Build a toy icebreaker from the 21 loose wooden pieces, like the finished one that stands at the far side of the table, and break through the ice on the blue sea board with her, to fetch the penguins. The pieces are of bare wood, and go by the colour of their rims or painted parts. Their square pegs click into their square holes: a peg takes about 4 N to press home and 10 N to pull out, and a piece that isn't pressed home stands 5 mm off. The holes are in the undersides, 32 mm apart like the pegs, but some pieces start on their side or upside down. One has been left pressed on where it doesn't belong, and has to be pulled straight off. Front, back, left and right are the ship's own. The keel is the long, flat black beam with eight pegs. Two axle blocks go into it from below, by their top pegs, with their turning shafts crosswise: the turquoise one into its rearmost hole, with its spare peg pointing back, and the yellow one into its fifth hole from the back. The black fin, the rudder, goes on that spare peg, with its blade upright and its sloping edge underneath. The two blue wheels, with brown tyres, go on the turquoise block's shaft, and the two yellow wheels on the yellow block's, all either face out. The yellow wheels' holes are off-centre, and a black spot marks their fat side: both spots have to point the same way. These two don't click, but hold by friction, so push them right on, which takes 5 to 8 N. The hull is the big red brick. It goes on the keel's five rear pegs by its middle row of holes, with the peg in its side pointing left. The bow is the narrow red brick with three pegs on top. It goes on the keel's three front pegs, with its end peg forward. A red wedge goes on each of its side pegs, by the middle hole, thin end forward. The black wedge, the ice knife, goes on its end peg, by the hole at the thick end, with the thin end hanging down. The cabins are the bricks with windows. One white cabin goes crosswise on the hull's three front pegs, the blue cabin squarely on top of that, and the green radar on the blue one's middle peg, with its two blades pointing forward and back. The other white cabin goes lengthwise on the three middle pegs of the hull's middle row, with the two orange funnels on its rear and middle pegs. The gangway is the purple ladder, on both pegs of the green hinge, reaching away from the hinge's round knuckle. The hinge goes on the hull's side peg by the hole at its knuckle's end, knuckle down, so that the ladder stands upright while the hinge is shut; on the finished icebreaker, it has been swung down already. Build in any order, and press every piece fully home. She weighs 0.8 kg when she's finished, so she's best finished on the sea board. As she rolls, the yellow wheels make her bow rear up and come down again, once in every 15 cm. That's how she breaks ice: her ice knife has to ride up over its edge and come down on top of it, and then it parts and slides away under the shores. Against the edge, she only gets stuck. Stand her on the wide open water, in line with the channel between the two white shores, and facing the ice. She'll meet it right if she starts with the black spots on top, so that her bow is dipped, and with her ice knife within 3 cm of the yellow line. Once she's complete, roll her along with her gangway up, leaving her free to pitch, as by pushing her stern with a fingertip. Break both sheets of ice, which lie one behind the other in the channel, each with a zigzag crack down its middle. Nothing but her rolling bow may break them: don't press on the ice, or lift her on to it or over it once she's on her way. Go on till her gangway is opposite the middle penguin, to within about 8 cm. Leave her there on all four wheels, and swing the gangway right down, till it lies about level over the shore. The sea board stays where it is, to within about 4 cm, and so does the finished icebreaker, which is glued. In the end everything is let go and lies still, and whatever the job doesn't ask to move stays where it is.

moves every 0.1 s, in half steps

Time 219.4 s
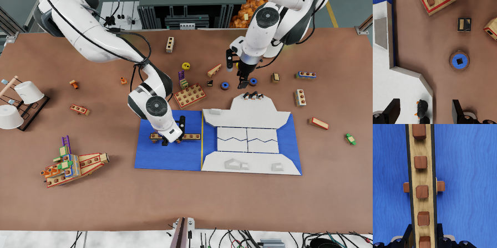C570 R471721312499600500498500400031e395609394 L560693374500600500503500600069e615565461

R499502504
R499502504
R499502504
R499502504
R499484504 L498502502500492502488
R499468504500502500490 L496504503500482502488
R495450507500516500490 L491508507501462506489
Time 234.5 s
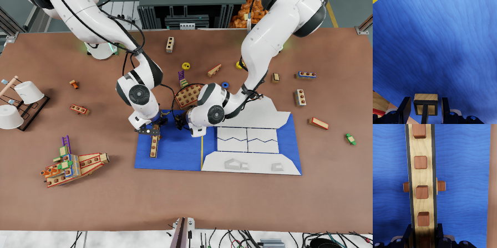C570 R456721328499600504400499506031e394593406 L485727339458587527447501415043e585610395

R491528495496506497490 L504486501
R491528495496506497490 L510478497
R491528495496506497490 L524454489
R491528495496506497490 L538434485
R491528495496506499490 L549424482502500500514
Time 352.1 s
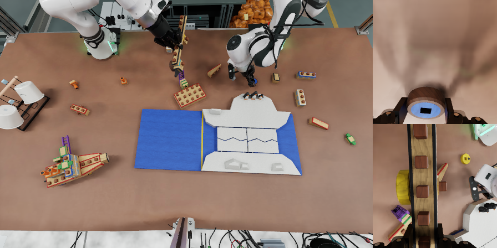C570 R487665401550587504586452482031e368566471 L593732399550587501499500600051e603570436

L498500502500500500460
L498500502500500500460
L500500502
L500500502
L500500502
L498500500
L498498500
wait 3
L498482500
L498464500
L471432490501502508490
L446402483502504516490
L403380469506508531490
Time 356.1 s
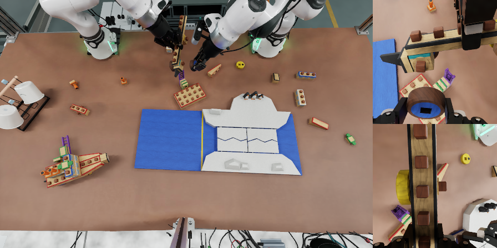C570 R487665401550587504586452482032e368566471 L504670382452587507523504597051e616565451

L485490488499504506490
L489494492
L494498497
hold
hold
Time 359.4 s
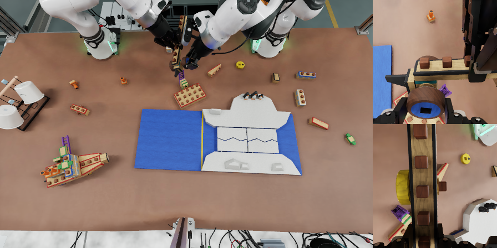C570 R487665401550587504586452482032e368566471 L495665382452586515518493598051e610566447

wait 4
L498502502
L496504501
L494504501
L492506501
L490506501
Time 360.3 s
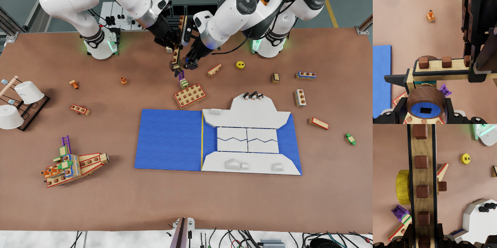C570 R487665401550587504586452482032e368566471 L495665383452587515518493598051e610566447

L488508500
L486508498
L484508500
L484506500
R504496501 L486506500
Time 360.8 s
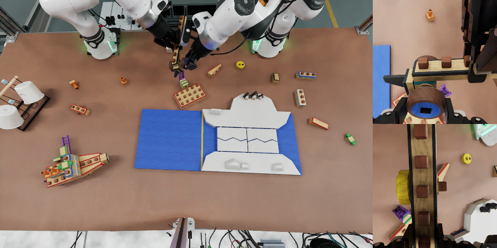C570 R486665401549587504586452481032e368566471 L494666383453587515518493598051e609566447

R504494501 L488504498
R504494501 L488504498
R504494501 L488504498
R504494501 L488504500
R504494501 L488504500
R506494501 L488504500
R506494501 L488504500
R506494501 L490504501
R508494501 L492502501
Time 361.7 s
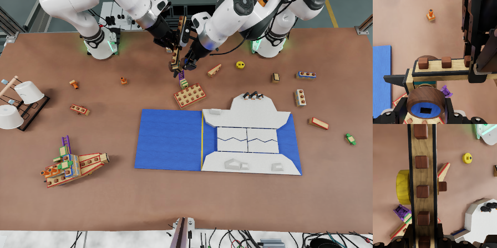C570 R486665401549587504586453481031e368566471 L494667383453587515518494598051e609566447

R508492501 L492502501
R508492501 L494500501
R508494503 L494500501
R508494503 L494502501
R508496503 L494502503
R508496503 L494502503
R508496503 L494502503
R508496503 L494504503
R508496503 L494502503
R508496503 L494502503
R508496503 L502498500
R508496503 L508494499
R508496503 L514492498
R508496503 L519488496
R508496503 L525486495
R506498501 L525486497
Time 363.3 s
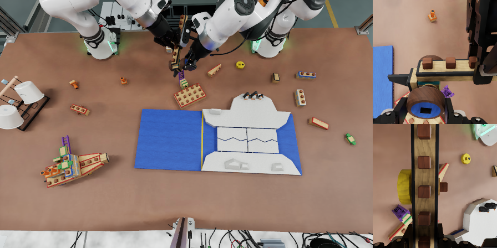C570 R487664402549587504586452482032e368566472 L494666381452587514518494598051e609566447

L528484502
R500504498 L532482504
R498506498 L531482506
R498506498 L531482506
R498508498 L529484506
R496508499 L529484506
R496508499 L529484508
R496510499 L529486508
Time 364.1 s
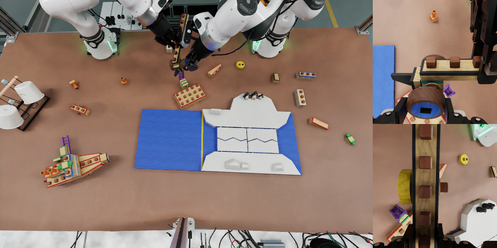C570 R488663402550586503585451482032e368566472 L495665380452586514517494598051e610566447

R494512499 L525488509
R490516497 L521494509
R488518496 L515498508
R488516496 L509500505
R490514497 L504502503
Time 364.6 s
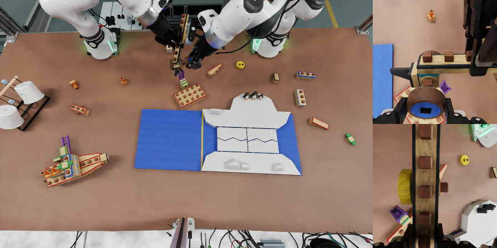C570 R488664402550587504586452482032e368566471 L498663382451586515518493598051e613565448

R493508495 L498502498
R497502496 L496502497
R499500496 L496502497
L494502497
L494502497
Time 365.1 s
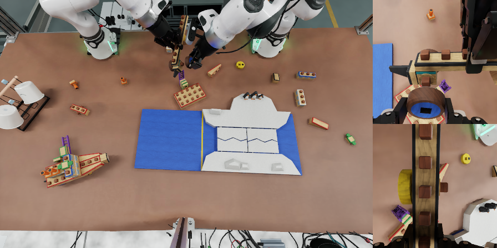C570 R487665401550587504586452481032e368566471 L499663382452586515518493598051e613565449

L494502497
L494502497
L494502497
L494502497
L504512497
L513522496
L527540494
L537552493
L536552491
L529544492
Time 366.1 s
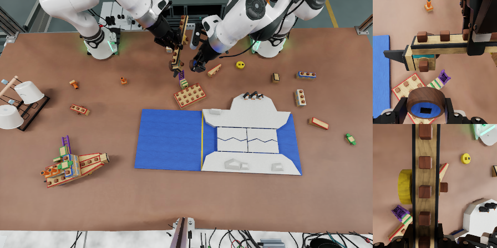C570 R487665401550587504586452481032e368566471 L503669382454587516519493598051e614565448

L515528492
L505516495
L499508494497496504490
L497504494497496504490
L497504494497496504490
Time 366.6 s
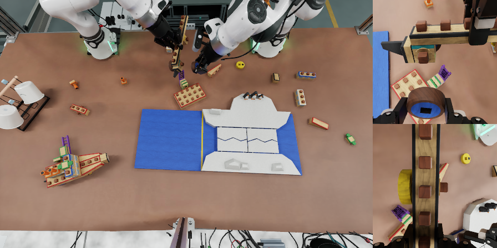C570 R487665401550587504586452481032e368566471 L505672381454587515519493598051e614565448

L497504494
L498504498
L498504500
hold
hold
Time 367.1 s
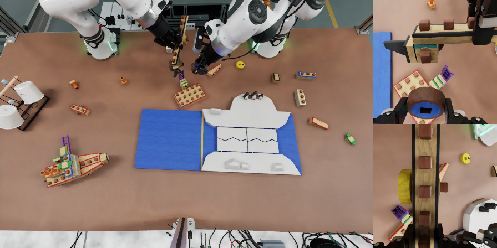C570 R487665401550587504586452481032e368566471 L505672381453587514518494598051e614565448

hold
hold
hold
L492492499506498501490
L484484502512496500490
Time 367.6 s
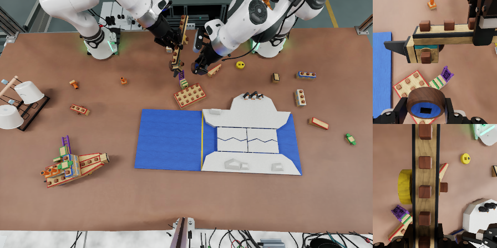C570 R487664401550587504586452481032e368566471 L505672381452587514517494598051e613565448

L471472502523494497490
L461460503531492496490
L450458497535488495490
L444462495535488493490
L450482493525492491490
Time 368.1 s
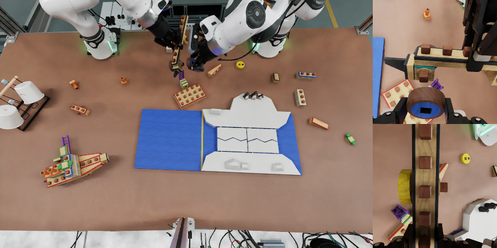C570 R487664401550587504586452482032e368566471 L499666382451584525513479597051e611566446

L456498494517494492490
L470504496511496493490
L480504499509496495490
L488498502509498495490
L490494503506498497490
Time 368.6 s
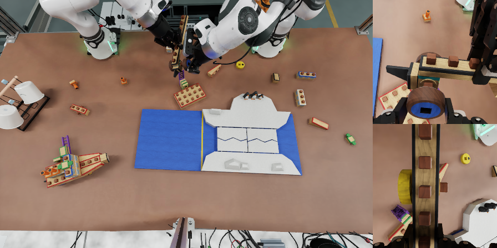C570 R487664401550587504586452482032e368566471 L496667382452583527511475596051e606567443

L492492503506498497490
L492494503506498497490
L494496501504498497490
L494500499
L498502498
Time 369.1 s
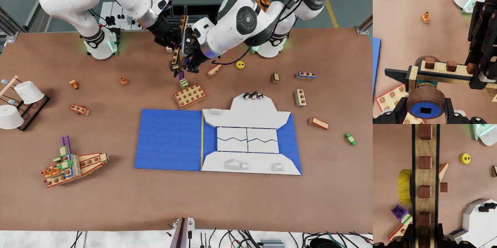C570 R487664401550587504586452482032e368566471 L494665382452583529510472596051e606567443

hold
L502502498
L504500499
L504500499
L504500499
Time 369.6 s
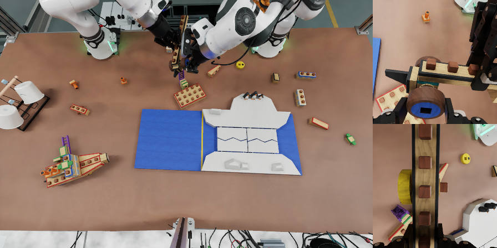C570 R487664401550587504586452482032e368566471 L494666382452583529510472596051e605568443

L504500501
L504500501
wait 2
L502500502
L498502502
L496504503
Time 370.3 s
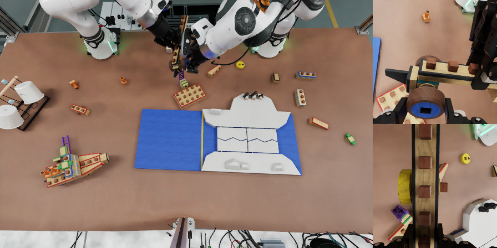C570 R487664401550587504586452482032e368566471 L494666382453583529510472596051e605568443

L494504503
L492506503
L490508501
L488510500
L486512502
L486510502
L486510500
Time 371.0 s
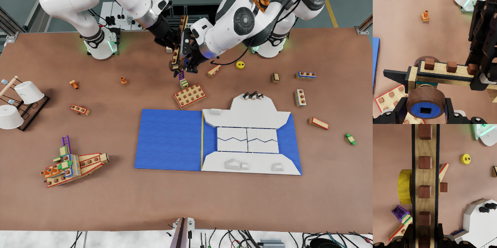C570 R487665401549587504586452481032e369566471 L494666383453583529510472596051e605568443

L486508500
L486508500
L486508500
L486508500
R500496500 L488506500
R502494500 L488504500
R504492501 L490502501
R506492501 L492502501
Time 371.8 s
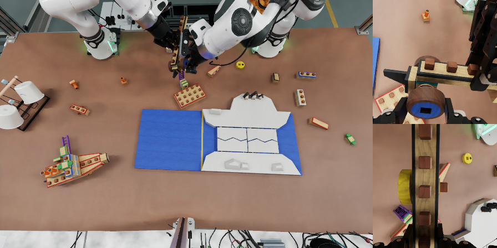C570 R486666401549587504586453481032e369566471 L493667382453584529510473596051e604568442

R506490501 L494500501
R508490501 L494500501
R508490501 L494500501
R508490501 L494500501
R508490501 L494500501
R508490501 L494500501
R508490501 L494500501
R508490501 L494500501
R508490501 L494500501
R508490501 L494500501
R508490501 L502496500
R508490501 L508492497
R508490501 L515490496
R508490501 L521488495
R508490501 L525484495
R506492503 L527484495
R504494503 L531484498
R496506503 L539486495
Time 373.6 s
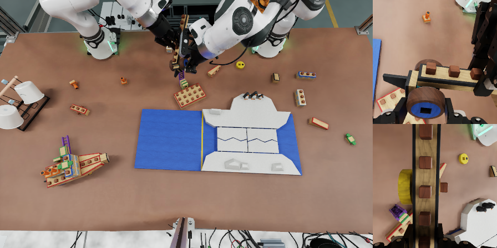C570 R488663401550586504585451482032e369566471 L493666382453583528510473596051e604568442

R493510505 L541488495
R493510505 L541488495
R493510505 L541488495
R493510505 L539488495
R493510505 L539488495
R493510505 L537490497
R493510505 L531494498
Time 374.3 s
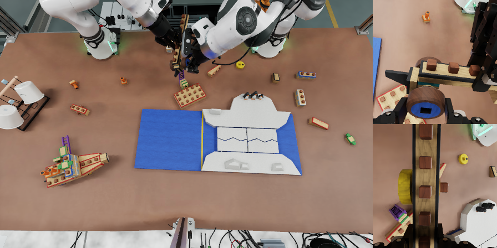C570 R488663401550586504585451482032e368566471 L495665381452583529509472596051e606567443

R492510503 L525498497
R490510499 L516498502
R489508492 L507498509
R489506490 L503496510
R493502491 L499496510
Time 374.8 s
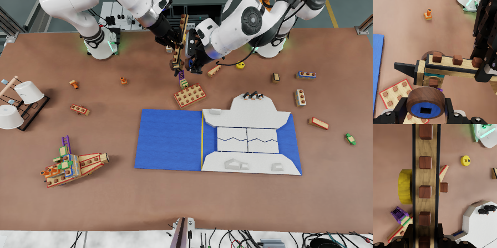C570 R487665403550587504586452483032e368566471 L498665380453583528509473596051e607567443

R495498491 L497498508
R497498494 L497498506
R499496496 L497500504
hold
hold
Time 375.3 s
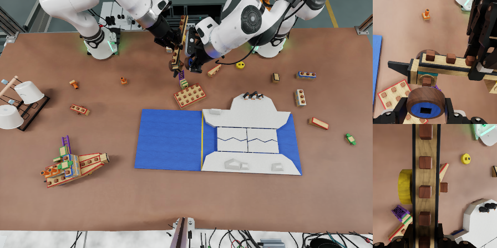C570 R487665401550587504586452482032e368566471 L498665381453583529510473596051e608567444

hold
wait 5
L504508488
L507516477
L511528461
L515538448
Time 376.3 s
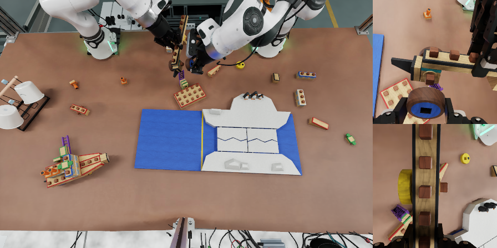C570 R487664401550587504586452481032e368566471 L499665380453583528510473596051e608567443

L511542445
L507540448
L495528461
L486516472
L481508479
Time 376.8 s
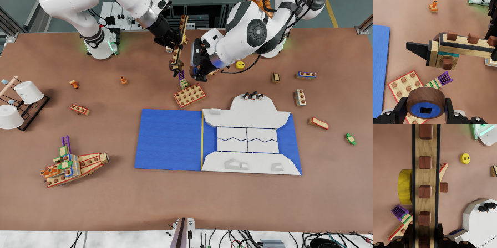C570 R487664401550587504586452481032e368566471 L503670374454584528510474596051e606568441

L478504483
L480504483
L482506485
L485506488
L491504493
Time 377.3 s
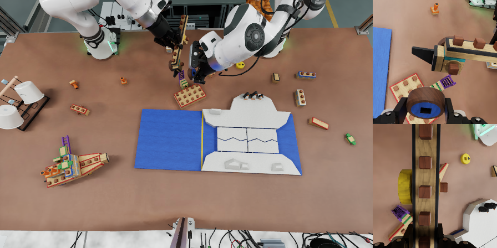C570 R487664401550587504586452481032e368566471 L501671372453584529510473596051e603569439

L496500497
L500496502
L501496504
L501496506
L503496506
L503496506
L503496504
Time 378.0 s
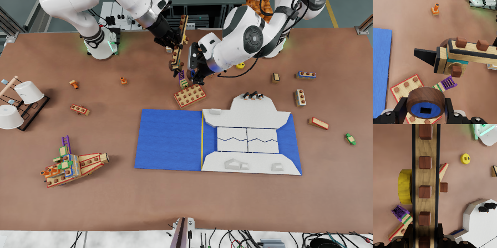C570 R487664401550587504586452481032e368566471 L500671372453583529510472596051e602569438

L503496504
L503496504
L503496504
L498486518
L494478531
L485468550
L479462564502500498490
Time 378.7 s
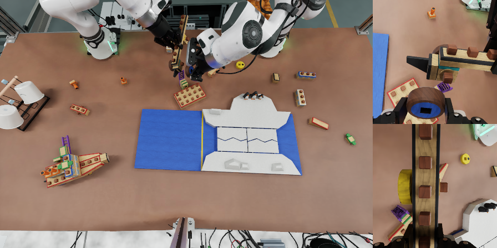C570 R487664401550587504586452482032e368566471 L498668375452583530512473595051e604569440

L478474558
L478490545
L488504527
L498512512501496496490
L501512504499496496490
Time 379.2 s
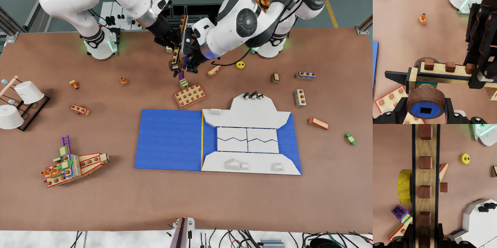C570 R487664401550587504586452481032e368566471 L494664382452582531513472595051e605568442

L504512501499494496490
L502510500499494496490
L502508500499494496490
L500508498
L502506498
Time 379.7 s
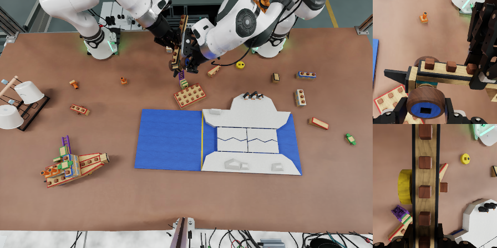C570 R487664401550587504586452481032e368566471 L494665382452582531511471595051e605568442

L504504499
L506502497
L506500497
L504498497
hold
